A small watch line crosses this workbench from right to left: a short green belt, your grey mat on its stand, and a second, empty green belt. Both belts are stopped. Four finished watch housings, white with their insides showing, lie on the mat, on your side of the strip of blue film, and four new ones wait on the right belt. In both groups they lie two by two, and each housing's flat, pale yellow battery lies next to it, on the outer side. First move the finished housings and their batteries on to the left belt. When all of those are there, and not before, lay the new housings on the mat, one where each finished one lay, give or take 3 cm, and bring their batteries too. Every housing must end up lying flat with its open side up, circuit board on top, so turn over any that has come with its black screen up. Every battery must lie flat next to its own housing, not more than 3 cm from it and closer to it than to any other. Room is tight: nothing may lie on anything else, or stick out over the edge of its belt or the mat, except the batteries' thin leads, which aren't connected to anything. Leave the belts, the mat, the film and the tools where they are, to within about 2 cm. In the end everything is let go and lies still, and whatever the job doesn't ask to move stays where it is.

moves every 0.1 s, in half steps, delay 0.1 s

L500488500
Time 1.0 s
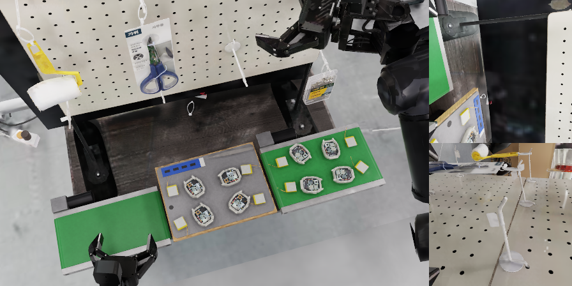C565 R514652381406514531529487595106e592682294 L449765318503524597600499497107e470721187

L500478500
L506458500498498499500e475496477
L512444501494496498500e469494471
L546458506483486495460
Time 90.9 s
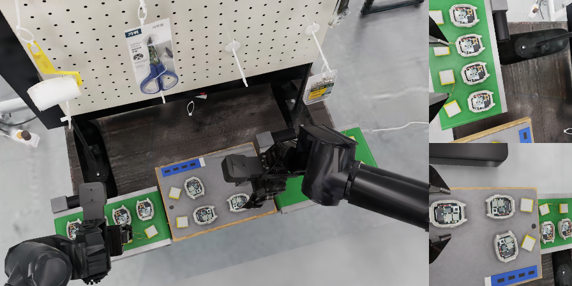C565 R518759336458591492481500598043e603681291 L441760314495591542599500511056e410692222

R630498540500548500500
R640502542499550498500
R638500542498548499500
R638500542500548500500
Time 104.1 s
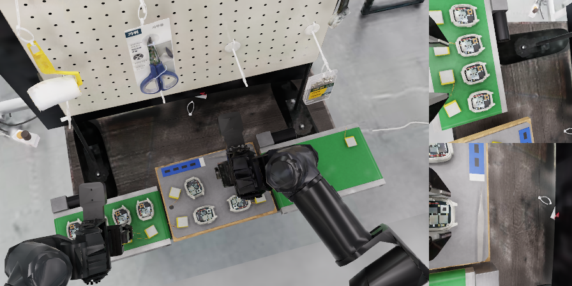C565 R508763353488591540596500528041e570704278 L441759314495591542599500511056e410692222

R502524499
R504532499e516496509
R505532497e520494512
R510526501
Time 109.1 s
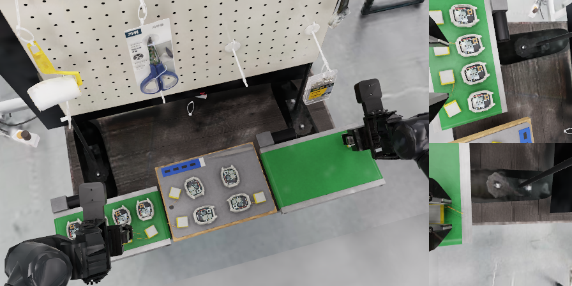C565 R585769377489591541597500526023e611685285 L441759314495591542599500511056e410692222

R500486500500500500483
R500474500500500500483
R493454502
R485442500
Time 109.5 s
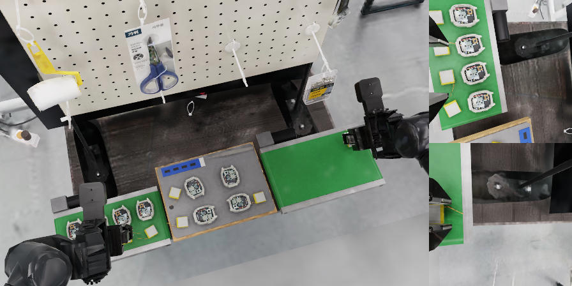C565 R585766376489591540597500526023e612685285 L441759314495591542599500511056e410692222

R446458492502494501490
R415482479502492501490
R378498462499488502490
R365502457499486502490
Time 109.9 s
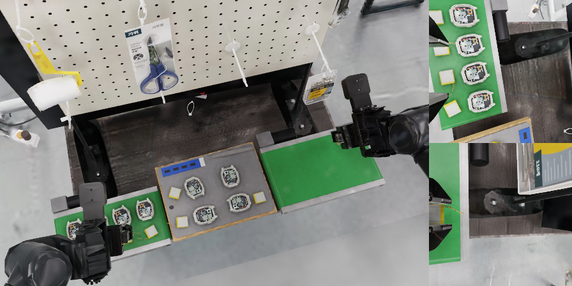C565 R573760373489591540596499529024e611686285 L441759314495591542599500511056e410692222

R356500457501486502490
R356500457499488502490
R356500457499488504490
R356498457499486504490e421532501
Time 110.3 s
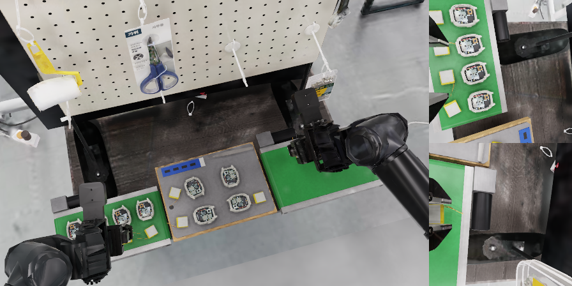C565 R546760365486591540593499537024e600692285 L441759314495591542599500511056e410692222

R376498462499488502490e426526498
R389496468499490502490
R437504481
R467508491
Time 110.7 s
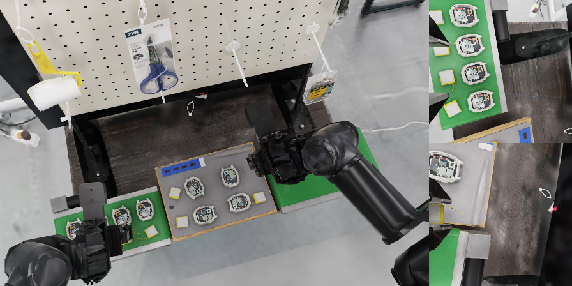C565 R523760357482591538590500544024e588697285 L441759314495591542599500511056e410692222

R494516500
R496520499
R501512498
R501504498
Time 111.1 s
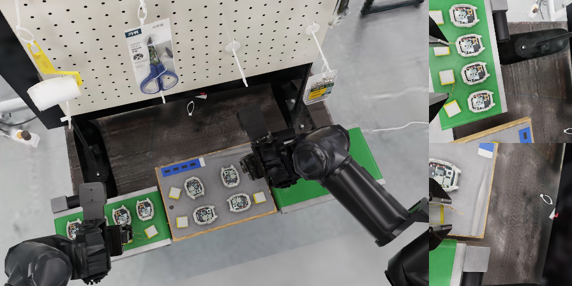C565 R521763357482591538590500544024e585697285 L441759314495591542599500511056e410692222

hold
hold
R500506500
R500512500
R500524500
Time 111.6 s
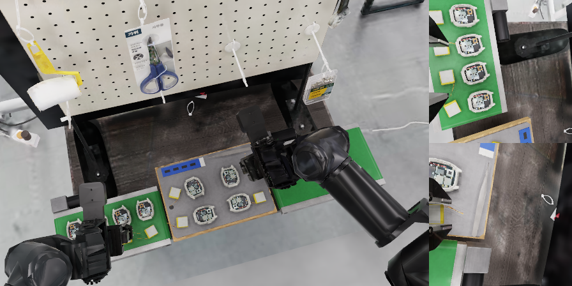C565 R521765357482591538590500544024e585698285 L441759314495591542599500511056e410692222

R500532500
R499528498
R499522496
R499514498
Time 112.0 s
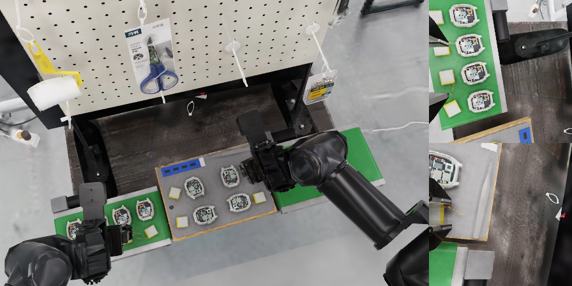C565 R521769357482591538590500544024e585698284 L441759314495591542599500511056e410692222

R501508498
R500502500499500502514
R500500500499500502508
R502486501500500500505
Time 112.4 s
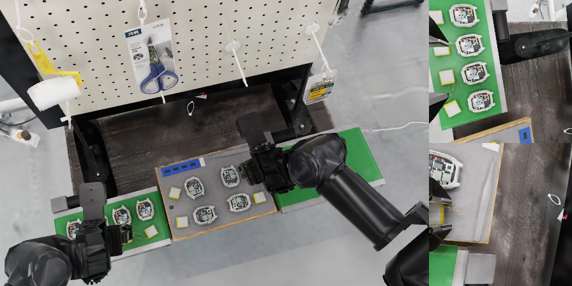C565 R520771357481591538590500544028e585698284 L441759314495591542599500511056e410692222

R502470501
R512454501
R525448501
R571458492502500501525
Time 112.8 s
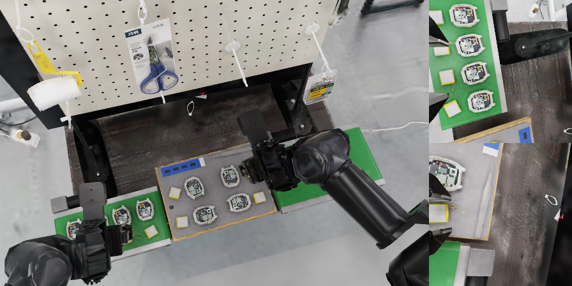C565 R522765356481591537590500544031e588698284 L441759314495591542599500511056e410692222

R609468482502500501525
R634478479501502498516
R629478477
R589486485
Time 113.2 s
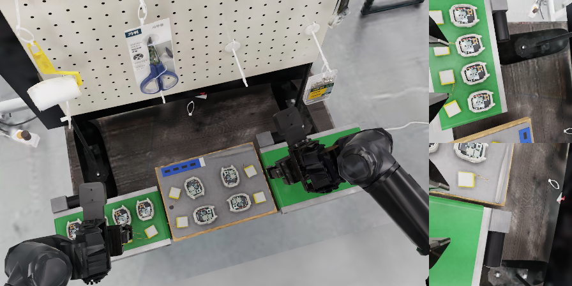C565 R542758352480590538589501545055e604697279 L441759314495591542599500511056e410692222

R552492491
R516496494e521488498
R507498498e512488503
hold
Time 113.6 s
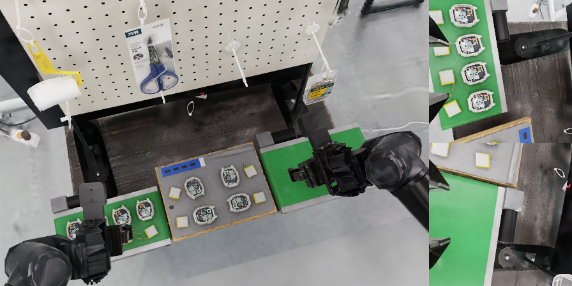C565 R551757351481591538590501544055e613695276 L441759314495591542599500511056e410692222

hold
R499496502
R499496502
hold
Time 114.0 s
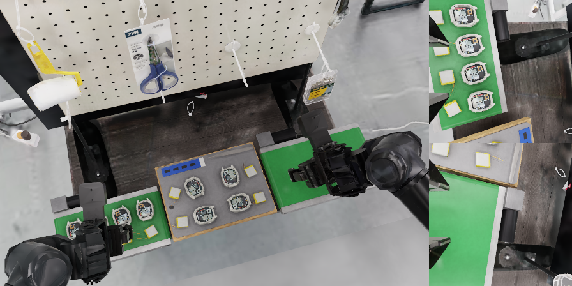C565 R551756351481591538590500544055e613694276 L441759314495591542599500511056e410692222

hold
hold
hold
hold
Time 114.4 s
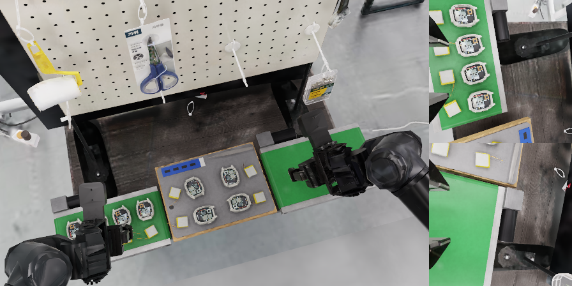C565 R551756351481591538590500544055e613694276 L441759314495591542599500511056e410692222

hold
hold
hold
hold
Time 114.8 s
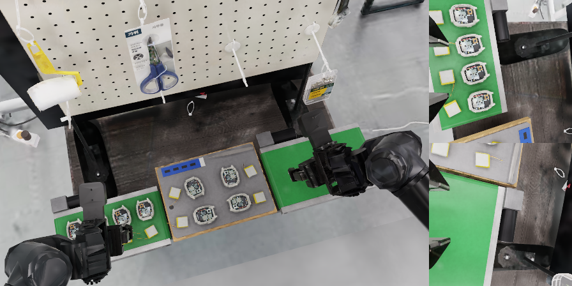C565 R551756351481591538590500544055e613694276 L441759314495591542599500511056e410692222

hold
hold
hold
hold
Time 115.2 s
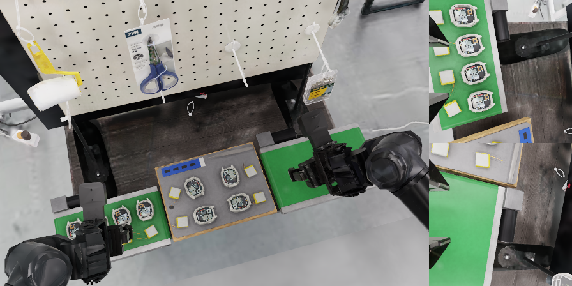C565 R551756351481591538590500544055e613694276 L441759314495591542599500511056e410692222

done
